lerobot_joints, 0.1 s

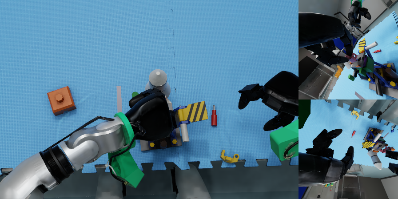R joints -33 -75 36 25 7 -43 20, 285 -210 188, -15 34 -93, 67 73 16, 55, tips -5 49 136, -7 113 134, -43 38 56. L joints -59 48 -62 -10 56 -14 -4, 311 4 172, 63 -3 -78, 8 100 3, 8, tips 12 -80 129, 11 -91 130, -37 -38 67. Camera 79 29 1040, 29 -2 -96, -7 -100 0
{"right_j1.pos": -33.5, "right_j2.pos": -74.7, "right_j3.pos": 36.0, "right_j4.pos": 25.0, "right_j5.pos": 6.8, "right_j6.pos": -42.6, "right_j7.pos": 20.0, "right_grip.pos": 52, "right_thumb_x.pos": -4.7, "right_thumb_y.pos": 49.4, "right_thumb_z.pos": 136.2, "right_index_x.pos": -6.7, "right_index_y.pos": 113.4, "right_index_z.pos": 134.3, "right_middle_x.pos": -42.9, "right_middle_y.pos": 38.4, "right_middle_z.pos": 56.2, "left_j1.pos": -59.4, "left_j2.pos": 48.2, "left_j3.pos": -61.7, "left_j4.pos": -9.7, "left_j5.pos": 55.8, "left_j6.pos": -14.0, "left_j7.pos": -3.5, "left_grip.pos": 7, "left_thumb_x.pos": 11.8, "left_thumb_y.pos": -80.4, "left_thumb_z.pos": 129.1, "left_index_x.pos": 10.9, "left_index_y.pos": -91.1, "left_index_z.pos": 129.8, "left_middle_x.pos": -37.5, "left_middle_y.pos": -37.6, "left_middle_z.pos": 66.7}

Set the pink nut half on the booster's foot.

{"right_j1.pos": -33.5, "right_j2.pos": -74.7, "right_j3.pos": 36.0, "right_j4.pos": 25.0, "right_j5.pos": 6.8, "right_j6.pos": -42.6, "right_j7.pos": 20.0, "right_grip.pos": 57, "right_thumb_x.pos": -4.6, "right_thumb_y.pos": 50.0, "right_thumb_z.pos": 136.2, "right_index_x.pos": -6.6, "right_index_y.pos": 113.3, "right_index_z.pos": 134.3, "right_middle_x.pos": -42.9, "right_middle_y.pos": 38.4, "right_middle_z.pos": 56.2, "left_j1.pos": -59.2, "left_j2.pos": 47.0, "left_j3.pos": -61.8, "left_j4.pos": -9.7, "left_j5.pos": 57.2, "left_j6.pos": -12.6, "left_j7.pos": -3.4, "left_grip.pos": 1, "left_thumb_x.pos": 11.7, "left_thumb_y.pos": -80.4, "left_thumb_z.pos": 129.1, "left_index_x.pos": 10.9, "left_index_y.pos": -91.2, "left_index_z.pos": 129.8, "left_middle_x.pos": -37.5, "left_middle_y.pos": -37.6, "left_middle_z.pos": 66.6}
